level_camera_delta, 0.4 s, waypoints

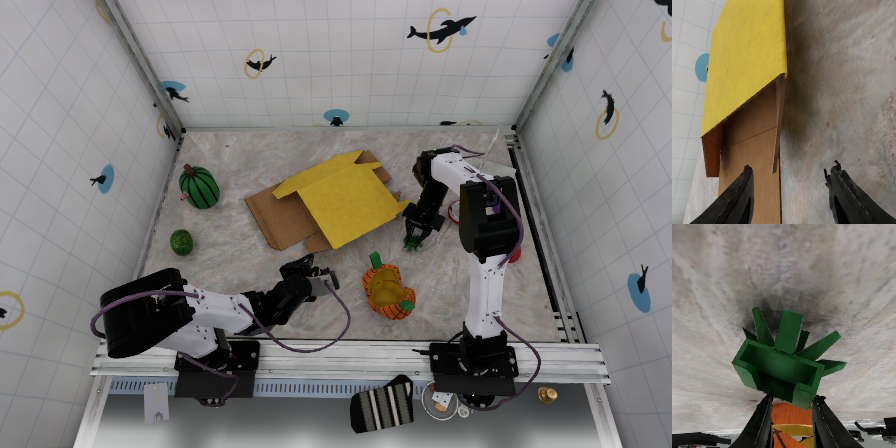R 182 899 463, -25 87 -42, 87 1 -49, 21. L -90 876 389, 34 44 83, 27 80 -54, 39. Camera 946, -3 87 50, 100 3 0

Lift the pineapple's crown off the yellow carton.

R507495498498499496495 L500500500500500500499
